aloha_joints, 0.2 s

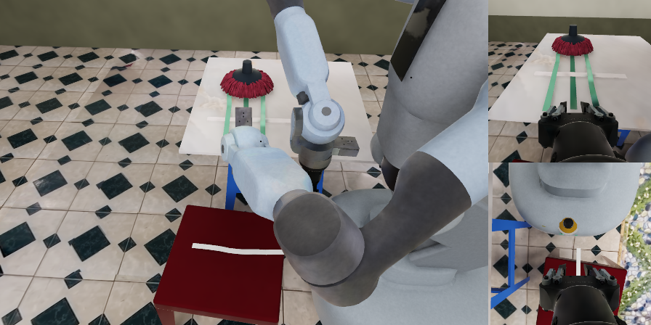R joints 29 80 -97 113 -10 -13 -55, 240 18 -29, 0 1 -100, -6 100 1, 40. L joints -1 -64 64 -89 -50 18 19, 410 -188 27, 4 -79 -61, -100 -5 0, 32. Camera 367 585 692, 4 -71 -70, -100 -6 0
[-0.024, -1.118, 1.124, -1.545, -0.878, 0.323, 0.328, 0.31, 0.508, 1.400, -1.688, 1.969, -0.182, -0.234, -0.962, 0.39]

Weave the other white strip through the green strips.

[-0.024, -1.118, 1.124, -1.545, -0.878, 0.323, 0.328, 0.31, 0.333, 1.467, -1.704, 1.792, -0.278, -0.224, -0.946, 0.39]
